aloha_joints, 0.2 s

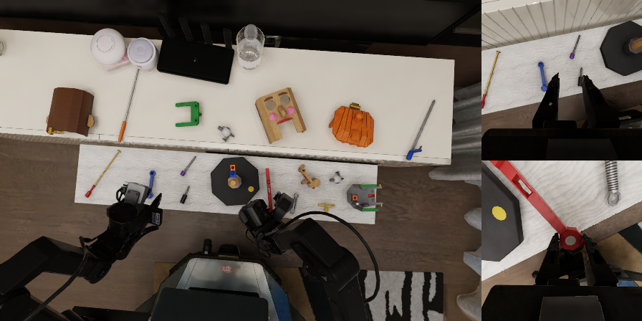R joints 41 126 -51 -12 -29 68, 268 -135 -73, 24 -12 -96, -51 -86 -2, 27. L joints -28 99 -16 -58 17 -4, 313 202 50, 60 -16 -79, -20 -98 5, 31. Camera 384 -34 870, 5 1 -100, 8 -100 -1
[-0.487, 1.726, -0.279, -1.007, 0.289, -0.078, 0.31, 0.715, 2.206, -0.895, -0.212, -0.505, 1.181, 0.28]

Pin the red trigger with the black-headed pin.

[-0.513, 1.827, -0.293, -1.060, 0.309, -0.079, 0.30, 0.715, 2.206, -0.895, -0.212, -0.505, 1.181, 0.00]
